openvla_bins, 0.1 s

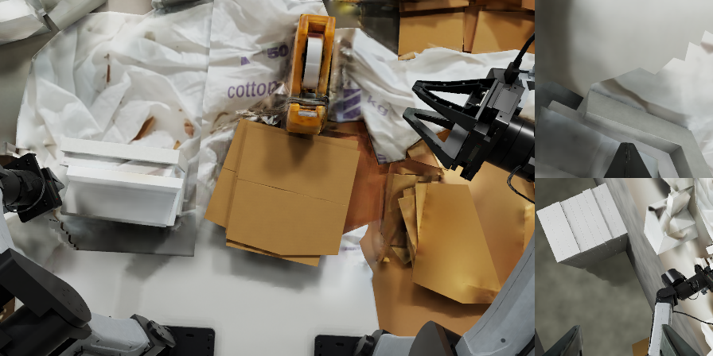R 173 -84 574, -84 -46 27, -2 54 84, 43. L -384 18 929, 16 2 99, -43 -90 9, 0. Camera 983, 0 -17 -98

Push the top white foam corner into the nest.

128 128 128 128 128 128 113 127 127 121 128 128 128 0
